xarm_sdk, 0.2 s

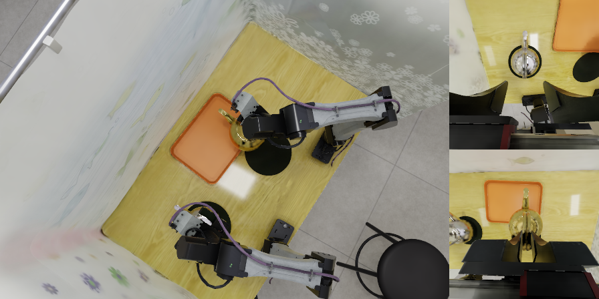R 281 -79 231, 62 -6 -78, -9 -100 0, 18. L 241 285 221, 48 -6 -87, -11 -99 1, 86. Camera 239 169 1315, 7 -13 -99, -87 -49 0
right.set_servo_cartesian([281.1, -78.5, 230.8, 179.9, -38.4, -5.1])
right.set_gripper_position(174)
left.set_servo_cartesian([241.3, 285.4, 221.4, 179.6, -29.2, -6.2])
left.set_gripper_position(839)

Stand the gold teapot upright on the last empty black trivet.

right.set_servo_cartesian([223.2, -79.0, 230.4, 179.3, -38.7, -6.6])
right.set_gripper_position(0)
left.set_servo_cartesian([241.3, 285.5, 221.4, 179.7, -29.2, -6.2])
left.set_gripper_position(848)
